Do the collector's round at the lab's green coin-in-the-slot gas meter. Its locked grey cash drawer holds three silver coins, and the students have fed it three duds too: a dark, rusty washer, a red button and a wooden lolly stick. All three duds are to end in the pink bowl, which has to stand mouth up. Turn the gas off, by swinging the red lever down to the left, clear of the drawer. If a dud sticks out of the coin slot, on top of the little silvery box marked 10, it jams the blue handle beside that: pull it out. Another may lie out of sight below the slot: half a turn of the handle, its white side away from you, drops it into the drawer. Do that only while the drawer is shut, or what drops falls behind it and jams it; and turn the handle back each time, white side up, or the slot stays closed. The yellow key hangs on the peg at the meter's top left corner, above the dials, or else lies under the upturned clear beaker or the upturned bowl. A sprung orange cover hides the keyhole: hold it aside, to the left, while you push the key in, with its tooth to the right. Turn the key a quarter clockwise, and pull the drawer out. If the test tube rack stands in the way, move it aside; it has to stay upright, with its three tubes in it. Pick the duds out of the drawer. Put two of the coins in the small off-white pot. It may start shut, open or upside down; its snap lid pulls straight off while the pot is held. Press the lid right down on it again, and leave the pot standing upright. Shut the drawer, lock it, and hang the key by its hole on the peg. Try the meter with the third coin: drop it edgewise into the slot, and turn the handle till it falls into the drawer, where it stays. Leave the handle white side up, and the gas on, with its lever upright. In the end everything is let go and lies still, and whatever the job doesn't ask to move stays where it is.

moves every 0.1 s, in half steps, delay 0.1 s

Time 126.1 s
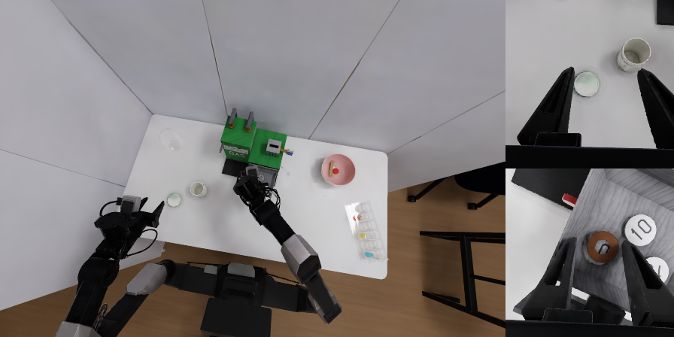C574 R502708295493581558599499514033 L418681274514565575598500482058

R500500500500500500487
R500500500500500500490
R500500500500500500489
R500500500500500500489
R500486500
R500472500
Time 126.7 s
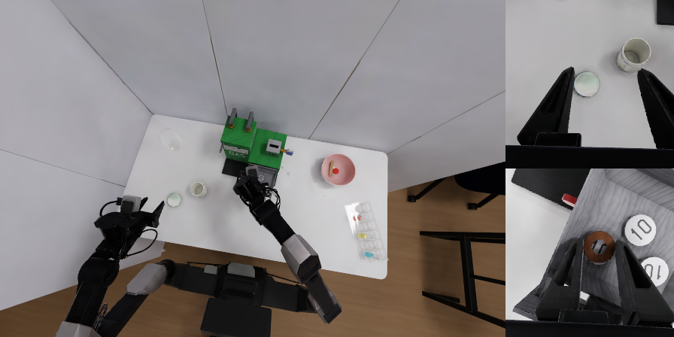C574 R502708295493581558599499514026 L418681274514565575598500482058

R498464502
R498466502
R498486502
R495502505
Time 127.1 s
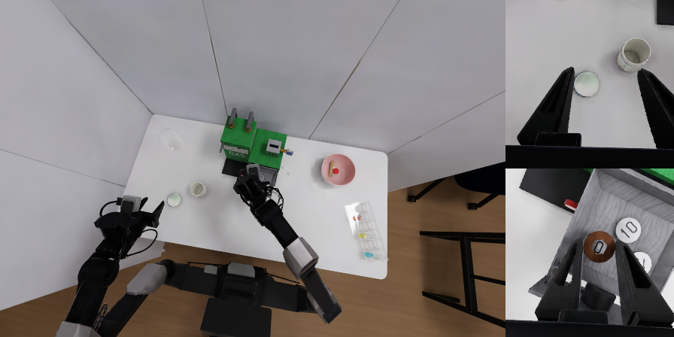C574 R503700295492580559599500514026 L418681274514565575598500482058

R498512500
R496508501
R498506500
hold
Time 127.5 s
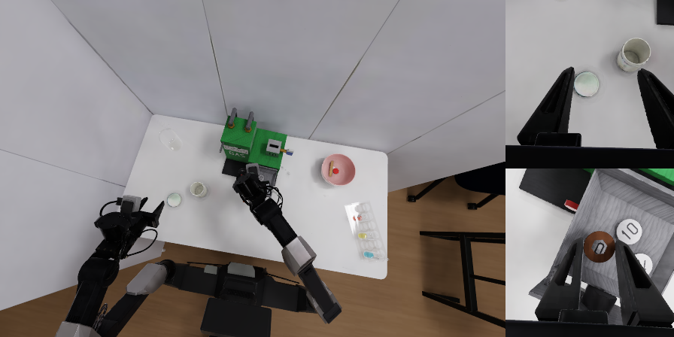C574 R502701295493581558599499514026 L418681274514565575598500482058

hold
R526490498498502500490
R554480497496506499490
R578468493496508499490
R580460494498510500490
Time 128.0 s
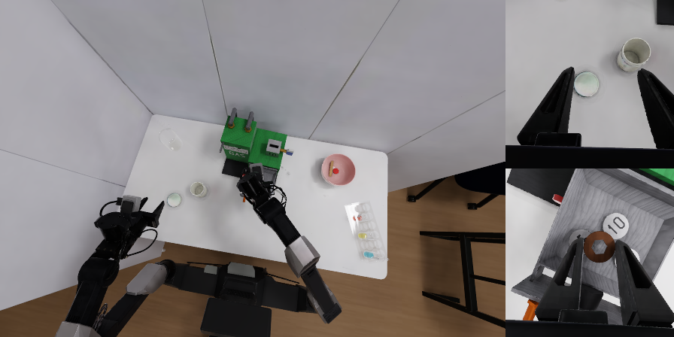C574 R508701295495583556599498512026 L418681274514565575598500482058

R579464488496510501490
R580470494496508501490
R583480498496508501490
R584486502496510501490
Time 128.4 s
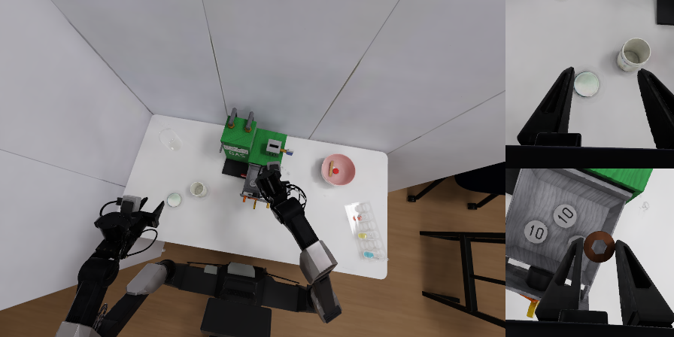C574 R522696294499584554600497507026 L418681274514565575598500482058

R583492508496510501490 L517498513498508502500
R582498514496510501490 L533496527494516503500
R582504516496510501490 L545498535492522503500
R584508514494510501490 L553504538490524504500
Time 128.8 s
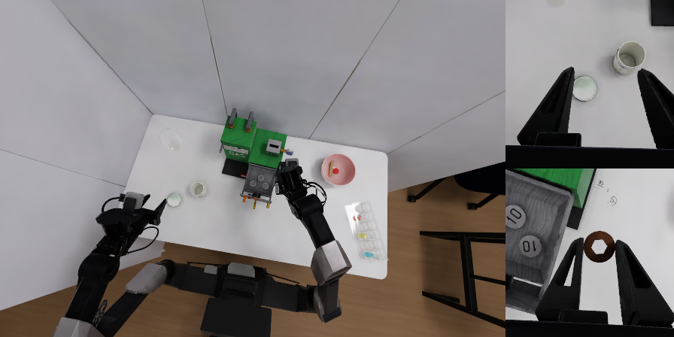C574 R537696295502586551600497502026 L421679277518566573597501476058

R583508512496510501490 L559504538490526504500
R583508512496510501490 L566504539490528504500
R583508508496510501490 L567508537491528506495
R584508506496510501490 L571512534491528506495
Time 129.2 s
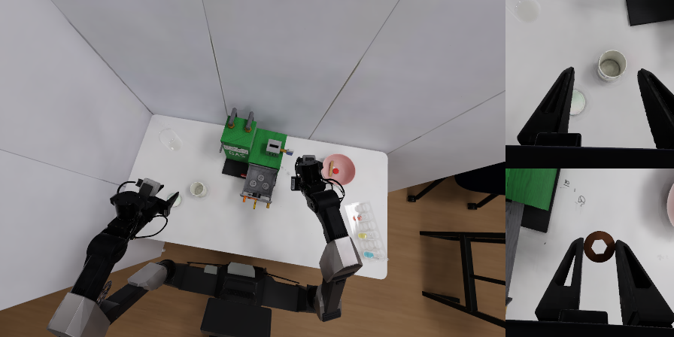C574 R551698298504587548600497497026 L432679284528570566592502460058

R582510504496510501490 L573514532489528504500
R580512506496510503490 L574518528490526504500
R579514509496508503490 L575520526491526506500
R581518508496510503490 L577522521491528506500
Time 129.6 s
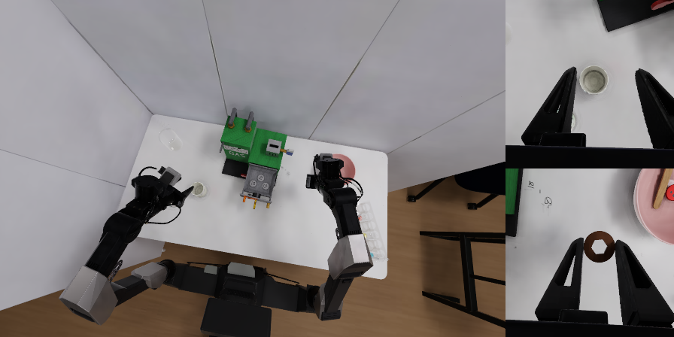C574 R566699299506589546600497492026 L446682290536574556583502444054

R554514505496508503490 L551514515494518503500
R549518512498506502490 L551518512494516503494
R552524519498504502490 L562522508494522503494
R565534523496508501490 L577526511492526503500
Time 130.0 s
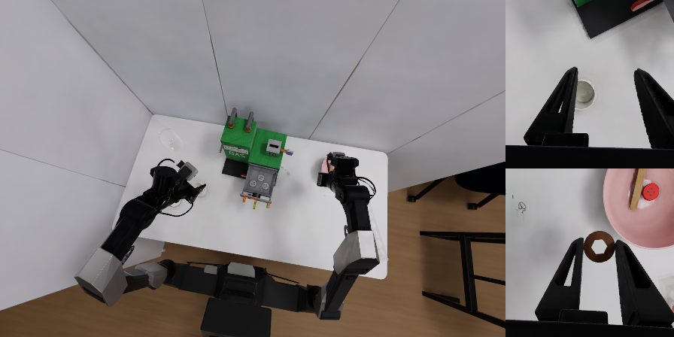C574 R576702301507589545599498489026 L456684293542577548575501433051

R549528516496508501490 L552526507493516505500
R545536517496506503490 L545520504496514503500
R545536517496504503490 L542516499496514503500
R550536518496506503490 L542516499496514503500
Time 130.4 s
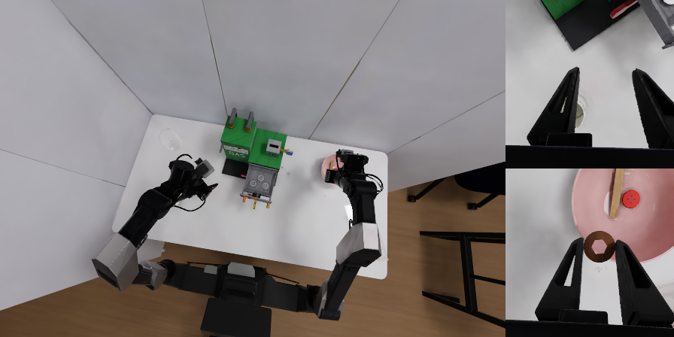C574 R586707305509590543599498485026 L466688294545580541566501425049

R545534515496506503490 L536520500496512503500
R526524508 L522514500496508501500
R521520504 L512504498
R519516505 L504502499
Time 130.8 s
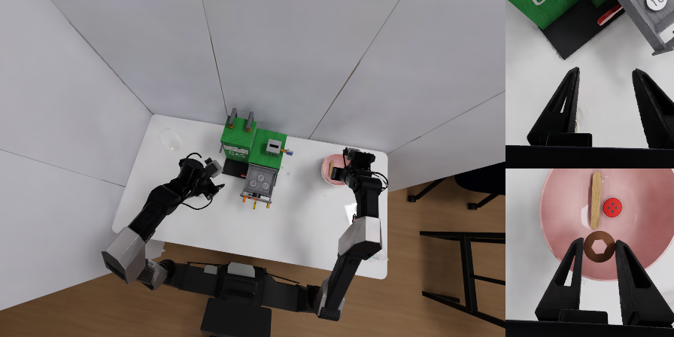C574 R593711307509590542598498482026 L472691294547581536562500421049

R521514504
R519514503498502502490
R515512504
R513512504
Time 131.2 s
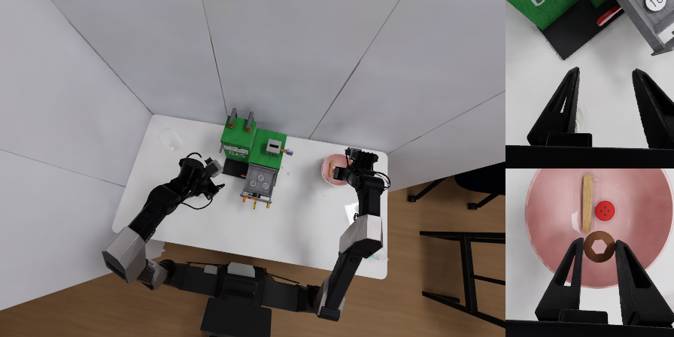C574 R596713308509590542598499481026 L472690294547581536562499421049

R513514504498502502490
R513512502
R508510501
R504506499
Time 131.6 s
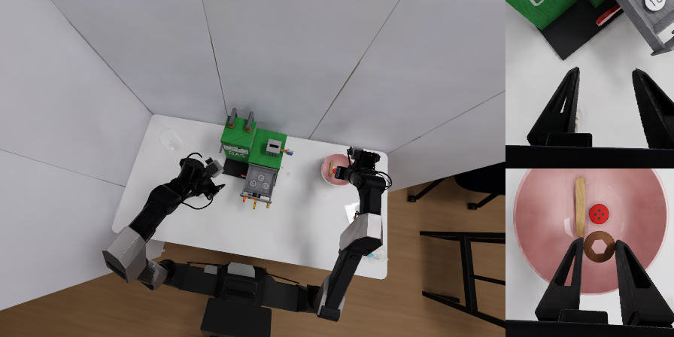C574 R598715309509591541598499480026 L472691294547581536561499421049

hold
hold
hold
hold
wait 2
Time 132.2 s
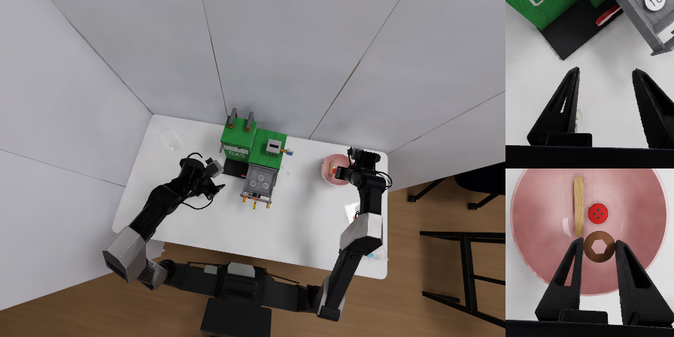C574 R598715309509591541598499480026 L472691294547581536561499421049

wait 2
R500518500496500501490
R500538500492500501490
R500550498490500502490
R500548498490500502490
R500538498492500501490
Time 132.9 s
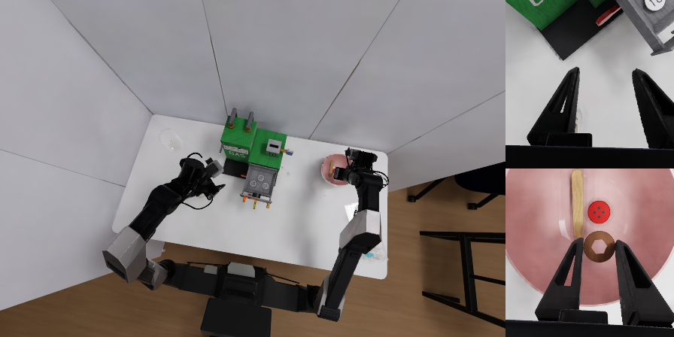C574 R598722308508593537598500480026 L472691294547581536561499421049

R500524500
R500520500496500501490
R500518500
R500518500496500501490
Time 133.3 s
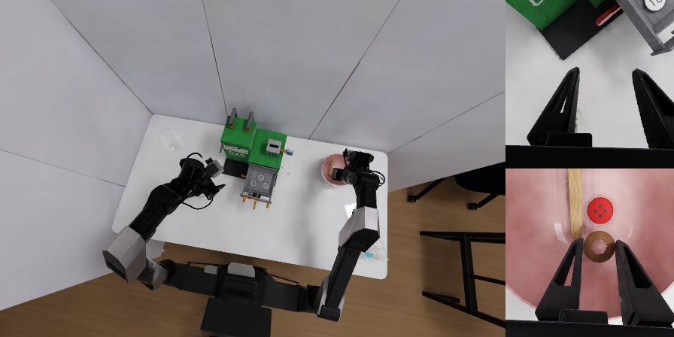C574 R598726308507594534598500480026 L472691294547581536561499421049

R500518498
R500516500
R500516498496500501490
R500506500
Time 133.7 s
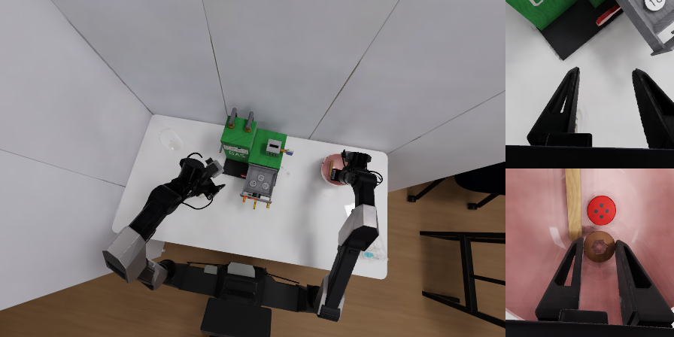C574 R598730308507594532598500481026 L472691294547581536561499421049

R500502502500500500514
R500504500500500500512
R500502500500500500509
hold
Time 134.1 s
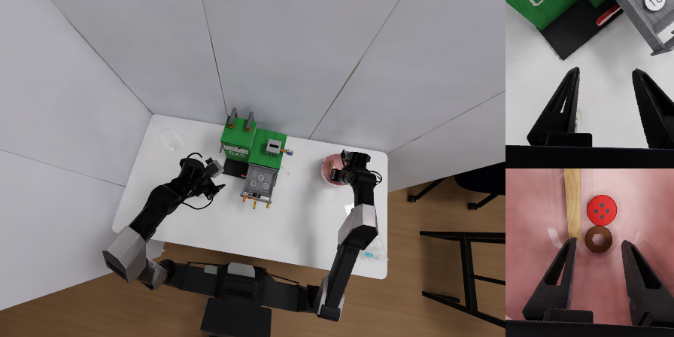C574 R598731308506595531598500481037 L472691294547581536561499421049

hold
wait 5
R499470496504500497500 L523504502500506502500
R498440490508500497500 L548510506500512502500
R488420490510498498500 L566518505500518500500
